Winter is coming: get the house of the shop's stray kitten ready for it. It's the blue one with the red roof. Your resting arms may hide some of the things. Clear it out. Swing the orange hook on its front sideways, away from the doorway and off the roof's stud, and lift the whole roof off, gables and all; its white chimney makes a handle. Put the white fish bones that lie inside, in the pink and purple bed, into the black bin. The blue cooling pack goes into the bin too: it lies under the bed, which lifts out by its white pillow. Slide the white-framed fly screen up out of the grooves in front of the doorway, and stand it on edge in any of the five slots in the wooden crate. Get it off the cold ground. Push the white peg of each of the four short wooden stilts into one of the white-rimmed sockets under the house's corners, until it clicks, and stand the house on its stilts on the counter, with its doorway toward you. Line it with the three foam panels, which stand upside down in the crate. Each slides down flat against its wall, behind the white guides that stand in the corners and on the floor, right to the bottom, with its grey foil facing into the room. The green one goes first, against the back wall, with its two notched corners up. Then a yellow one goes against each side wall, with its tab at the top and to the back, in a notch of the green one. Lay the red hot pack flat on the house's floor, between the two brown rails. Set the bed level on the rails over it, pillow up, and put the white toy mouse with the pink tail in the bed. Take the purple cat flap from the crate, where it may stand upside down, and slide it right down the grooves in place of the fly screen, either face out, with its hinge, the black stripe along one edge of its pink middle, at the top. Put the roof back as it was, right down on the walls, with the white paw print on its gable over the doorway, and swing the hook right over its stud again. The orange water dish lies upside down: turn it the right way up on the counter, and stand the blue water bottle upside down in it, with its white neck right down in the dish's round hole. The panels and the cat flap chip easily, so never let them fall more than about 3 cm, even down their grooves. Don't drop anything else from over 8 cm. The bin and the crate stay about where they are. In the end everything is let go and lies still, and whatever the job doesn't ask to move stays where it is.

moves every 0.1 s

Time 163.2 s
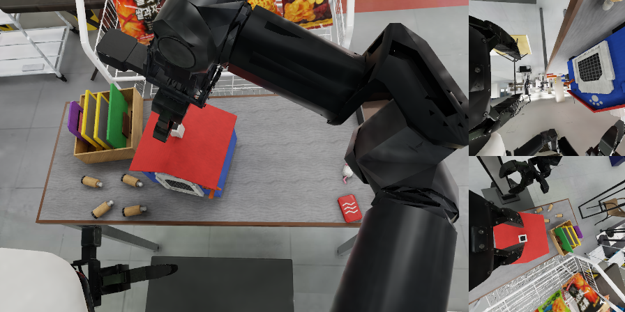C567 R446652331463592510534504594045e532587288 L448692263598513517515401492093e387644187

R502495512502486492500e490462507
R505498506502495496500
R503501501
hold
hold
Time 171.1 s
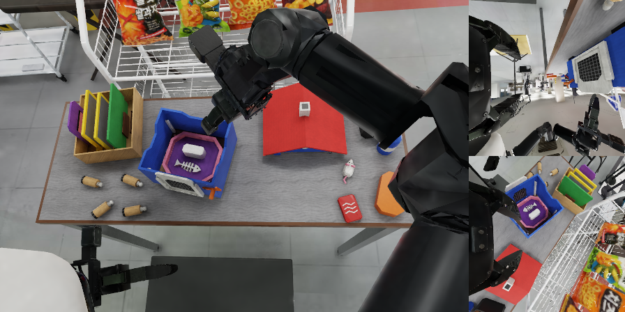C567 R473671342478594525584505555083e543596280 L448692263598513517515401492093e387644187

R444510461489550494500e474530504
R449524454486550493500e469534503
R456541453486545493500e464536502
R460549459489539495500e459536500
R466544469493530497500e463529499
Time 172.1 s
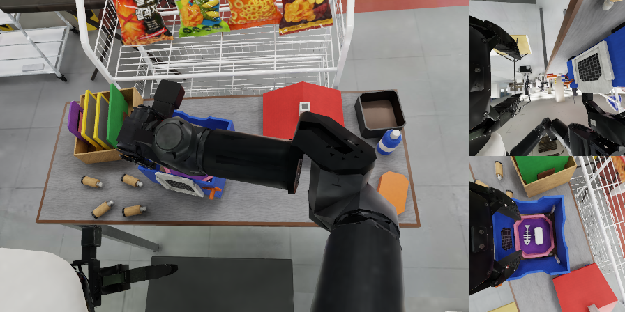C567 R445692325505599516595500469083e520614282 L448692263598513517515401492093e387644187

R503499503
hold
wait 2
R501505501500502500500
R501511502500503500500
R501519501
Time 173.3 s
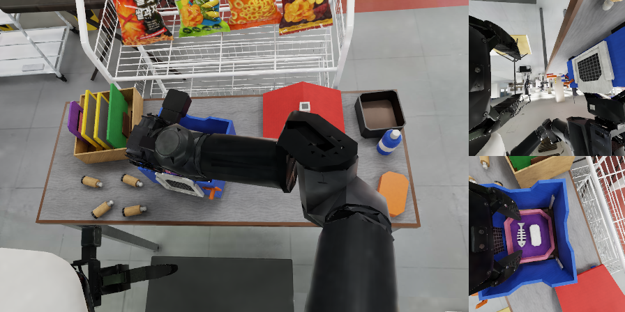C567 R446702326506599516594500465083e517613283 L448692263598513517515401492093e387644187

R500504499
R500502499e500492504
R500502499500499500460e500490505
R500499502501499500460
R499500500500500500460
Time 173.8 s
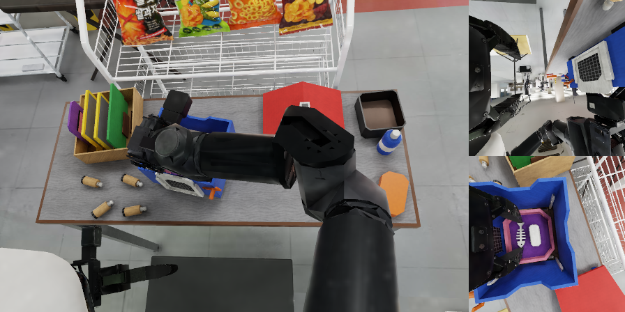C567 R445703327506599516594500465071e517611284 L448692263598513517515401492093e387644187

R500501498500500500460
R500500499500500500460
R500500499500500500460
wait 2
R500488499
R500475499
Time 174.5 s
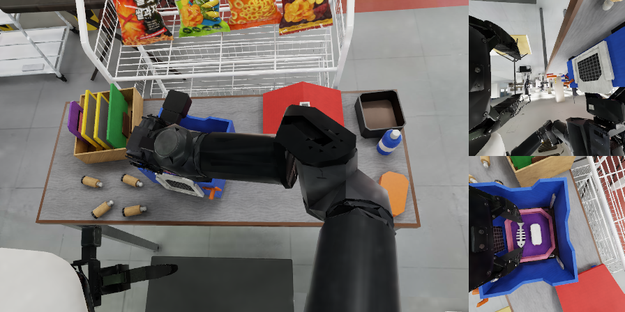C567 R446702326507599516594499465071e518611284 L448692263598513517515401492093e387644187

R498457502
R498447502
R502447504
R507452504e514466509
R527471509503500500490e526468504
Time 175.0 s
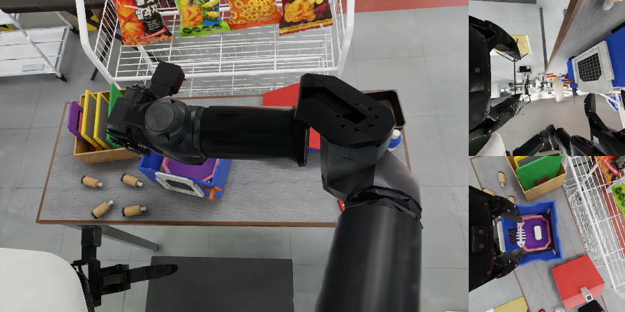C567 R447679326506599514593500464071e523600287 L448692263598513517515401492093e387644187

R544486515505499498490
R555498513503500497490
R553498513504500498490
R554499513504500499490
R553500512503500499490e535484484
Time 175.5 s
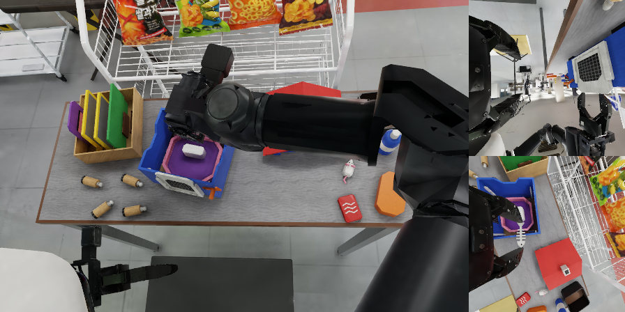C567 R475676334508597523594500465071e545592281 L448692263598513517515401492093e387644187

R555499513503500498490e532483483
R555498513504500498490
R555500513504500498490
R554502512503500498490
R555503514503501498490
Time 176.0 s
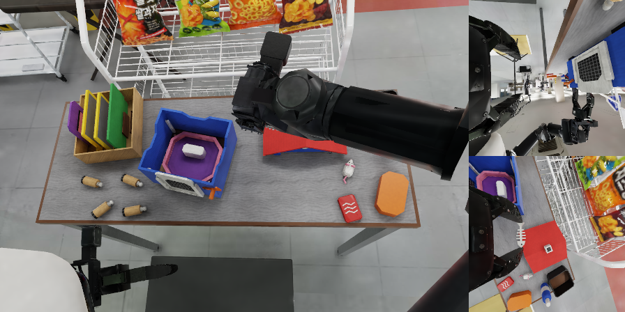C567 R503676342511595529594500466071e559587271 L448692263598513517515401492093e387644187

R556504514503501498490
R556506513504501498490
R556508513504501498490
R555510512503501498490e513505483
R556511513503501498490e510507485
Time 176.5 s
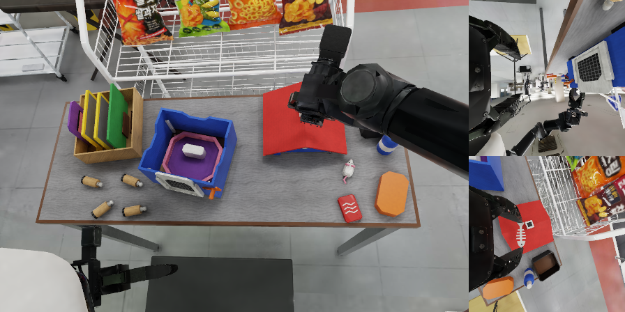C567 R531680349514592536594500466071e568586262 L448692263598513517515401492093e387644187

R555512512503502499490
R556511512503502499490
R556511512503501499490
R557512511502501498490
R555513511502501498490
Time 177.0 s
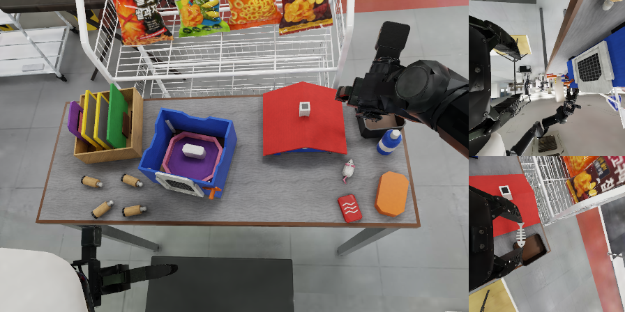C567 R558686357515590542594501465071e570587259 L448692263598513517515401492093e387644187

R553514511503502498490
R537522506
R522529502
R508529500e492518505
R505526498e494518503
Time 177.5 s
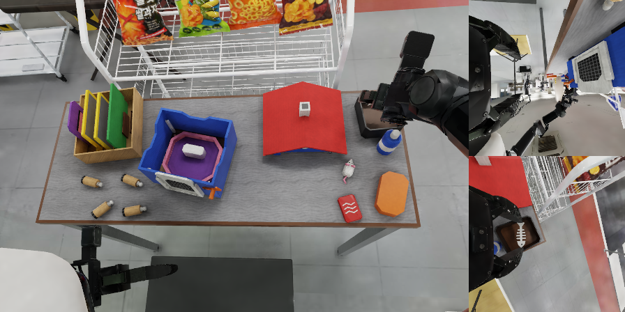C567 R572697360517588544593500464071e567592261 L448692263598513517515401492093e387644187

R499518498
R499511499
R500504501
hold
R500501501500500499514
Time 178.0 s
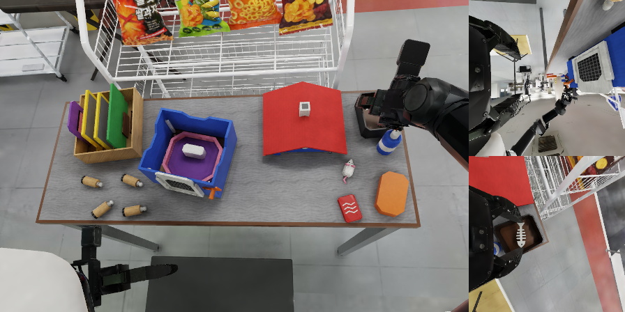C567 R571701359517589543593500464072e566595262 L448692263598513517515401492093e387644187

R500501501500500500511
R500501500500500500509
hold
hold
hold
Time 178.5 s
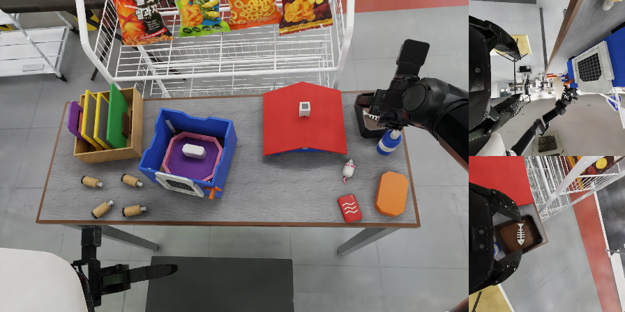C567 R571701360517588543593500464081e566595262 L448692263598513517515401492093e387644187

hold
R500489499
R500479500
R487470501501495500460
R475467499500490500460
R458474495499484500467
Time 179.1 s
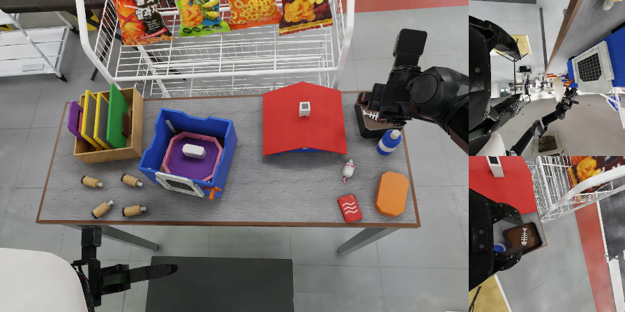C567 R565690358514589544596498473052e570590259 L448692263598513517515401492093e387644187

R448479494499481500484
R442484491498479500500
R444483491498479500500
R444484490498479499500
R444484491498478499500e495500507
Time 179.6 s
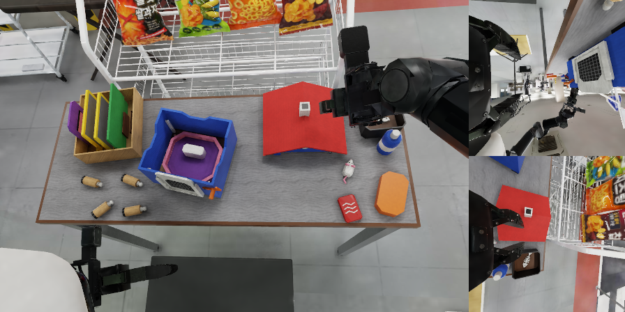C567 R538682352499590543599496511042e570586260 L448692263598513517515401492093e387644187

R443484490498478500500e493501510
R443483491498480500500
R443484491498479499500
R443482492498478499500
R445482491498479499500
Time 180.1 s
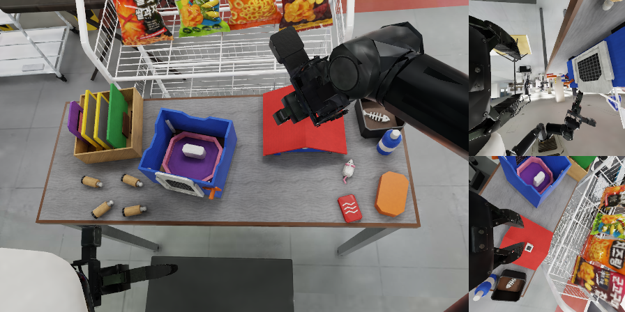C567 R509675346485592535588496548042e564584267 L448692263598513517515401492093e387644187

R445482492499479500500
R445485491499479499500e478499521
R446487491498479499500e475500523
R444495490497480500500
R449501491498481499500
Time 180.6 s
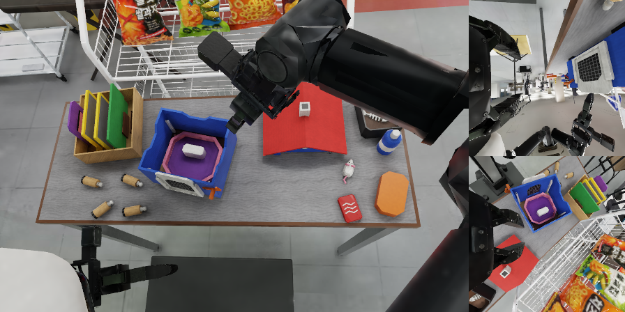C567 R481670341475594524564497577042e551583278 L448692263598513517515401492093e387644187

R451511490498481499500
R453518490498482499500
R454526490498482498500
R454530489498482498500
R462528490497485499500e467514511
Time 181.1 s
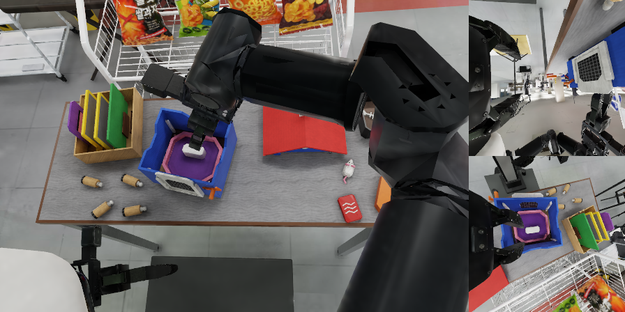C567 R456681337471595512534498594042e534585287 L448692263598513517515401492093e387644187

R471523492498488499500e473514507
R481515495499493499500
R487509496499496500500
R496505500
R500503500
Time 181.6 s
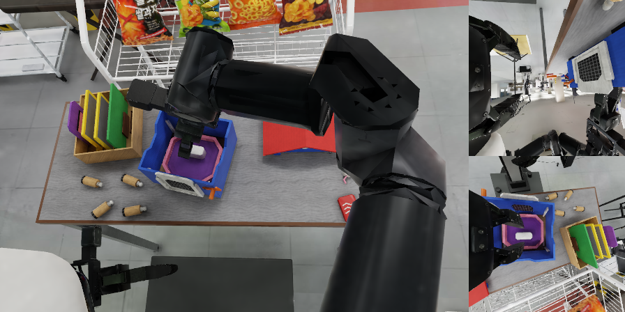C567 R448686335470595508524500597042e526589289 L448692263598513517515401492093e387644187

hold
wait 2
R500506501500501500500
R499512502500502500500
R500519501
R500523500
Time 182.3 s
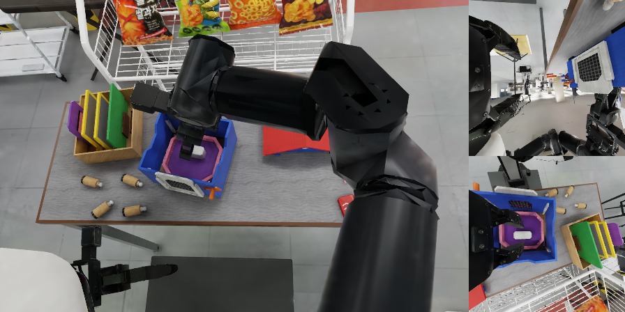C567 R448692336470595509526500597042e525592289 L448692263598513517515401492093e387644187

R501521499
R501517499
R501511500
R501507499
R500503500
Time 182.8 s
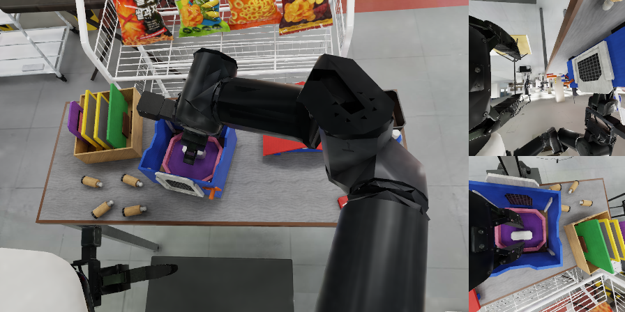C567 R448698335470595508526500596042e524595289 L448692263598513517515401492093e387644187

hold
R500501500500501499460
R500501500500501499460
R499500499499500500468
R500500500499500501475
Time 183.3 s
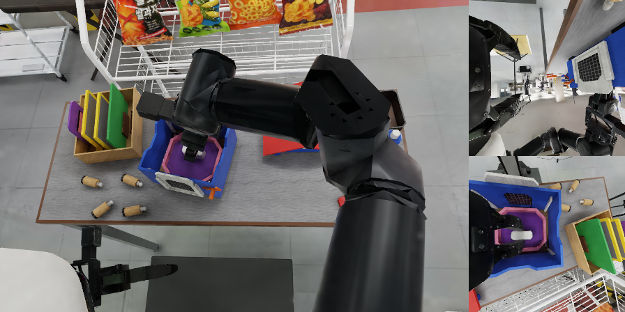C567 R448699335471595508527500596026e523595289 L448692263598513517515401492093e387644187

R500500500500500500475
R501500500500500500475
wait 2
R500489500
R500479500
R499464502
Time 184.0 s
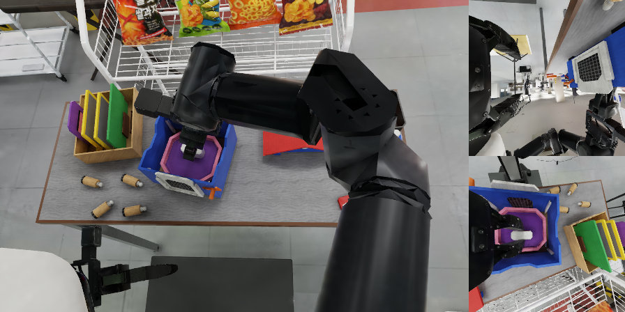C567 R449695335471595507527501596026e524593289 L448692263598513517515401492093e387644187

R499455502
R498450504
R498450504
R500450502e507481500
R502449501e508480499
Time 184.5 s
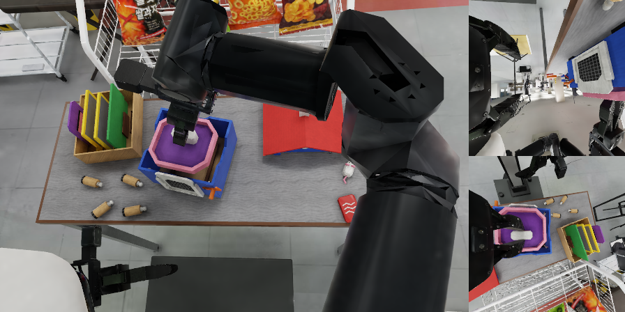C567 R449670335471595507527501596026e529582289 L448692263598513517515401492093e387644187

R518463494501498501490
R534477488501496500490
R547491483501495499490
R548495480501494500490
R551501479500495500490
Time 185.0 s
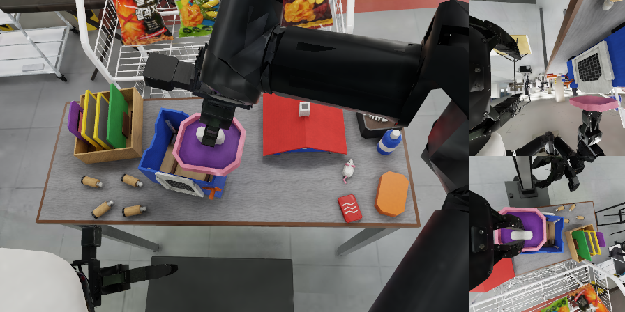C567 R469662328470595506519500598026e548575281 L448692263598513517515401492093e387644187

R549504479500495500490
R545512479500495500490
R543518480500495500490
R540527481499495499490
R537532483500496499490
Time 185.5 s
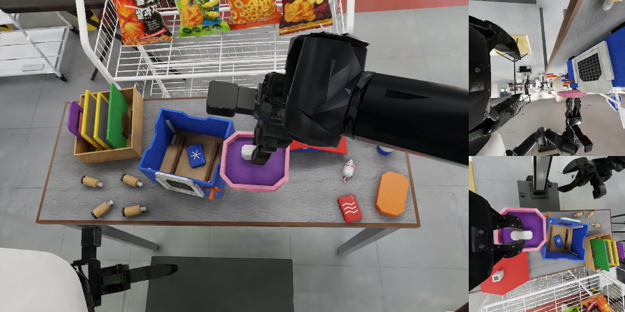C567 R492671319470595504510499599026e565576266 L448692263598513517515401492093e387644187

R534539482499497500490e520519474
R534543481498497500490e517521475
R532545482498497501490
R531544485499498500490
R523542488
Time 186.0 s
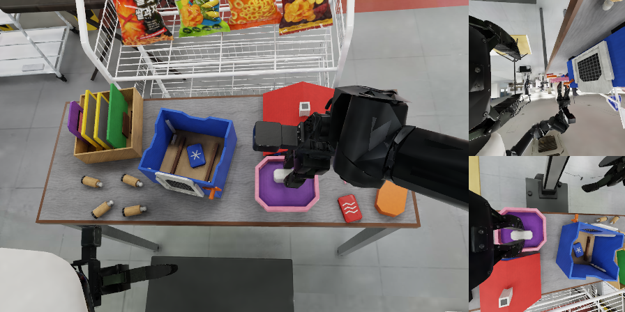C567 R508692312470595502504499600026e572585256 L448692263598513517515401492093e387644187

R513540493
R506533497
R503527498
R501517500
R501510500
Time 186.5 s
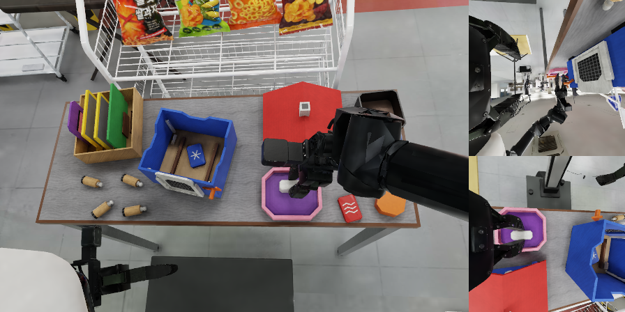C567 R510705311470595501504500600026e571590257 L448692263598513517515401492093e387644187

R501504501
hold
R500501501500499500517
R500501501500499500517
R500500501500500500515
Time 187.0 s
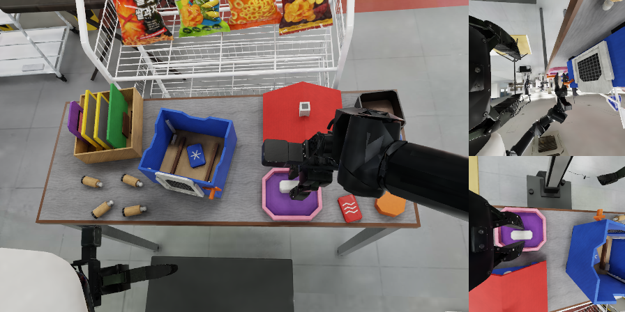C567 R510706311470595501504500600038e570590258 L448692263598513517515401492093e387644187

R500500500500500500507
hold
hold
hold
R500490500
R500480500
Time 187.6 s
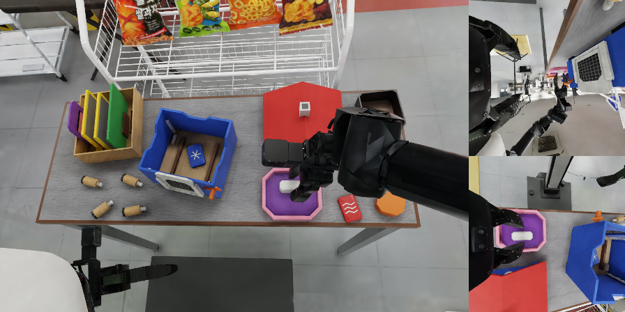C567 R510704310470595500503501600042e570589258 L448692263598513517515401492093e387644187

R492467506501505500516
R484460509501509500516
R471458515501514500512
R464460518500519499505
R458462519500520499500
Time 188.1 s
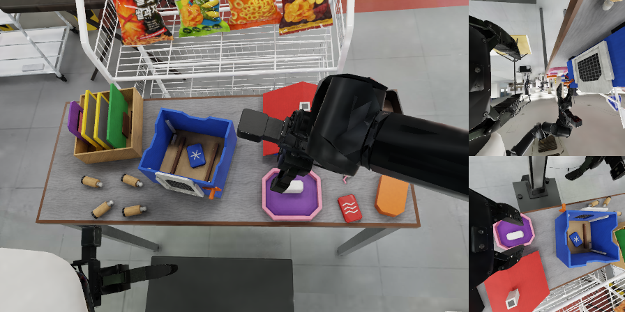C567 R499686315472596506530503595057e567585262 L448692263598513517515401492093e387644187

R458464520501520499500
R458471521501520499500e469515531
R456476522500521499500e464517532
R453484521499522500500
R454489523499522499500
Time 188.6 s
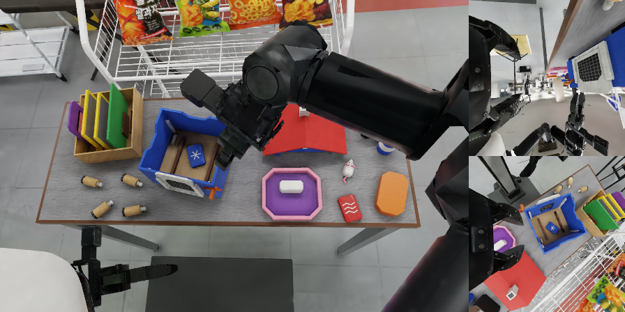C567 R476674324479597515564502577057e550590278 L448692263598513517515401492093e387644187

R453496523499522499500
R454501522499522498500
R459508519499522498500
R462512517499522498500
R472525511498522498500
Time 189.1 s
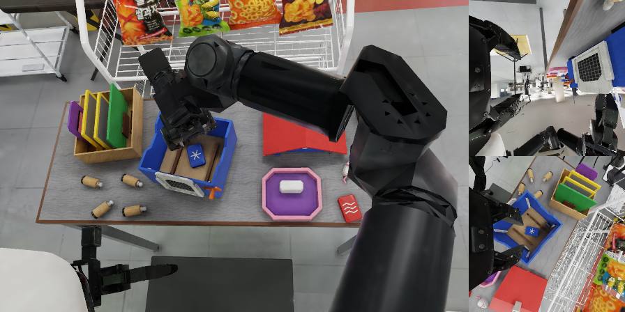C567 R455675333488597520588501547057e531593287 L448692263598513517515401492093e387644187

R479535507498521499500
R491539502498518499500
R495537498498515499500
R499526499499510499500
R499516498499505499500
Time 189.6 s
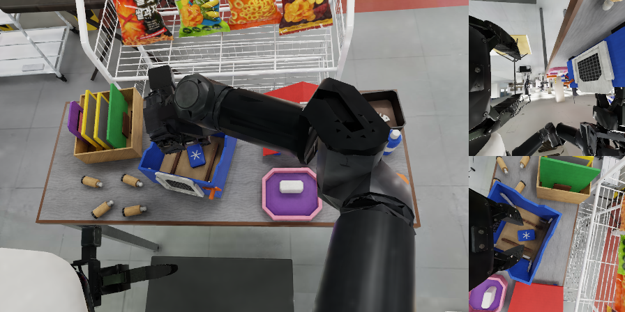C567 R449692335496598521598500519057e522604286 L448692263598513517515401492093e387644187

R500506500
R500502500
hold
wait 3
R501506501500497500500
R501512501500494500500
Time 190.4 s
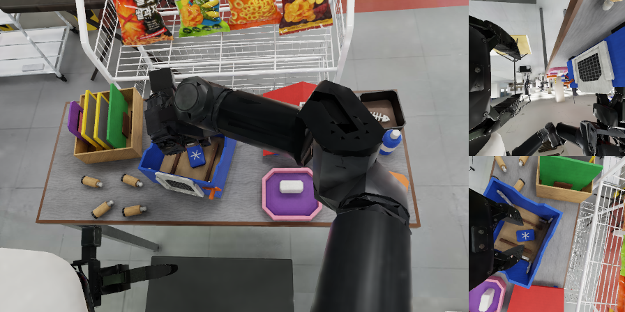C567 R448694335496598520598500519057e521605286 L448692263598513517515401492093e387644187

R502518501500495500500
R501521501500497500500
R502521499
R501517498
R500511499
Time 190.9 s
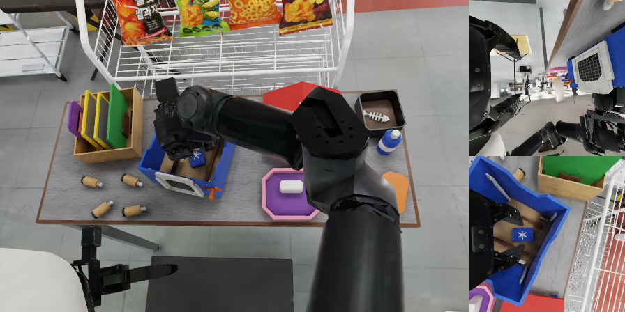C567 R449704336495598520597500524057e519607285 L448692263598513517515401492093e387644187

R500507499
R500504500
hold
R500501500500500500460
R500501500500500500460
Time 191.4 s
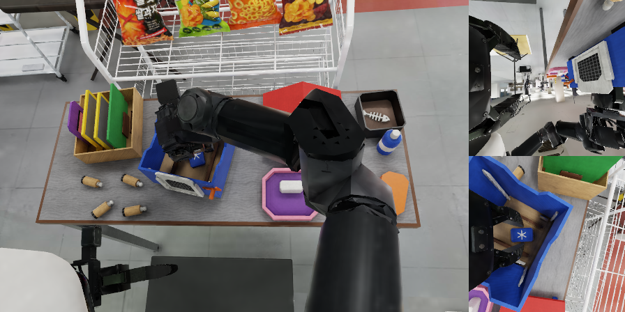C567 R449705336495598520597500524045e518608285 L448692263598513517515401492093e387644187

R500501500500500500460
R500501500500500500460
R500501499500500500460
R500500499500500500460
R500487499 L500496505504504503500
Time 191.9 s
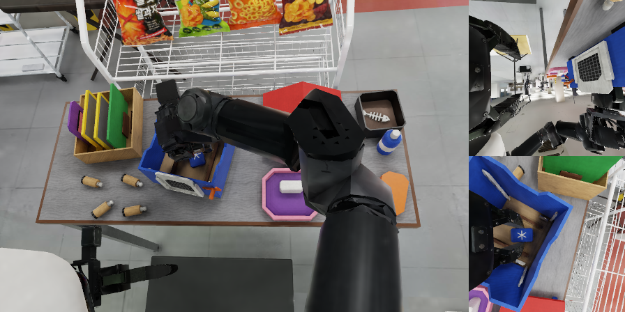C567 R449704335495598520597499524042e518607285 L448691263598514516515402491093e385644189

R500474499 L499492511509508505500
R498455503 L499486519515514508500
R498444502 L499483523519518510500e458503539
R501442504 L499480526521519511500e455500547
R506446504 L497482525520519512500
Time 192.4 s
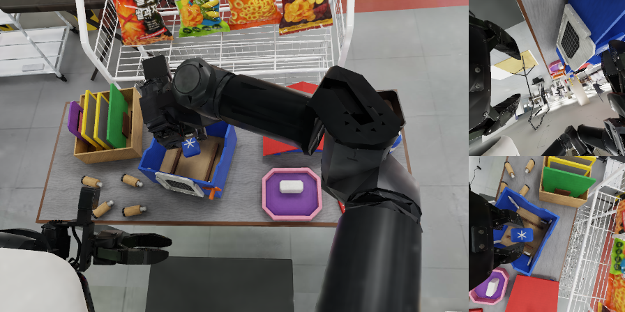C567 R450682335496598519597499524042e526600287 L447684273596529496525412459093e370645205

R526461508503501501490 L498481525520519511500
R543475511504502501490 L498481525520519511500
R555486510504503500490 L498481526520519511500
R555488510504502501490 L499480526520519511500
R556493509504502501490 L498481526520519512500
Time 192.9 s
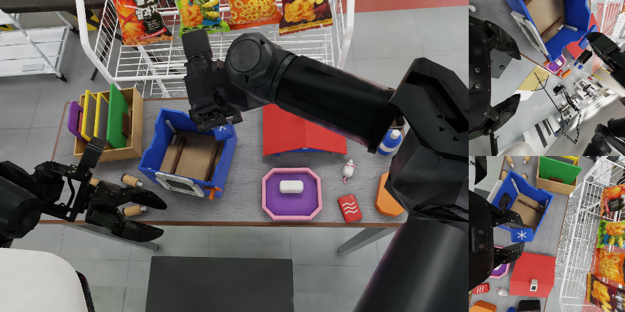C567 R475672340496596526598499520042e544594281 L446675285583552479520438425093e357639231

R556496510504503501490 L498482526520519512500
R555502509503502501490 L498483526520519511500
R556506509503502501490 L498484526520519511500
R557510509503503501490 L497487526520519512500
R558511509504504500490e523505476 L496489527520518512500
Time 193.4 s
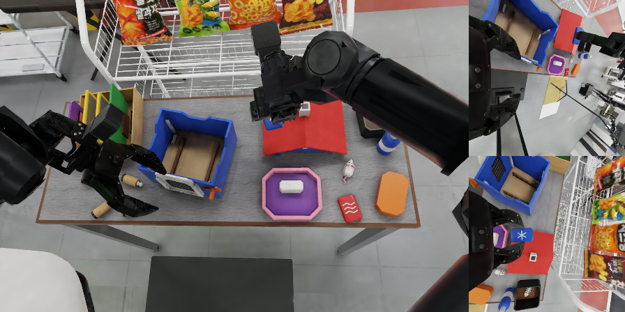C567 R504675346495594533599499517042e560592270 L445668298562575477500471404093e351624256

R557512509504504500490e520505477 L496493527520518512500
R555513508503503501490 L496496526519518512500
R558512508503503501490 L496499521516515510500
R558511509503504501490 L496500518513512508500
R559511509503504500490 L497501512508508505500
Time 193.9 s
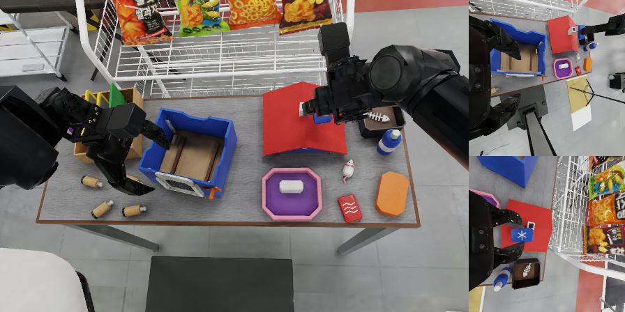C567 R533681352496592539599500512042e568592260 L444666309543589487476498403093e352613268

R558512508503503500490 L498500508505505503500
R559513508503504500490 L499501503502502502500
R559513508503504500490
R558513508503504501490
R557514508503504501490e500509496
